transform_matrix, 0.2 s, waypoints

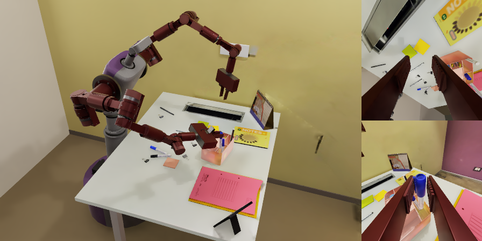R 633 -77 225, 64 72 -27, 71 -69 -13, 18. L 559 285 257, -12 -4 -99, 79 -60 -8, 33. Camera 918 -1470 1279, -29 77 -56, 94 35 0
right matrix: 0.276 0.713 0.645 0.633 0.110 -0.690 0.716 -0.077 0.955 -0.127 -0.269 0.225; gripper: 0.018
left matrix: 0.594 0.795 -0.125 0.559 0.798 -0.602 -0.035 0.285 -0.103 -0.079 -0.992 0.257; gripper: 0.033

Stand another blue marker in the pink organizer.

right matrix: 0.263 0.708 0.656 0.635 0.079 -0.693 0.716 -0.079 0.962 -0.137 -0.238 0.212; gripper: 0.011
left matrix: 0.595 0.794 -0.125 0.559 0.797 -0.603 -0.035 0.285 -0.103 -0.079 -0.992 0.257
